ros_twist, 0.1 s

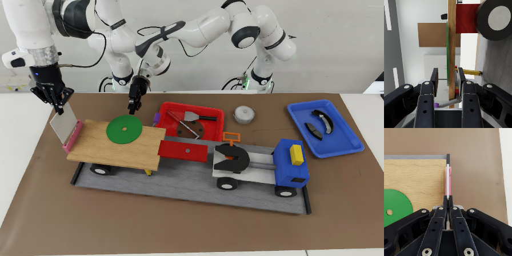R 536 -483 329, 30 -5 -95, -15 -99 1, 3. L 408 -288 182, 99 -15 -1, -1 0 -100, 30. Camera 1029 -78 907, -58 5 -81, 4 100 3

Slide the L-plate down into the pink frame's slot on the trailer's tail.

right_twist: {linear: {x: 0.002, y: 0.001, z: -0.010}, angular: {x: 0.00, y: 0.00, z: 0.00}}
right_gripper: {position: 0.000}
left_twist: {linear: {x: 0.000, y: 0.000, z: 0.000}, angular: {x: 0.00, y: 0.00, z: 0.00}}
left_gripper: {position: 0.030}
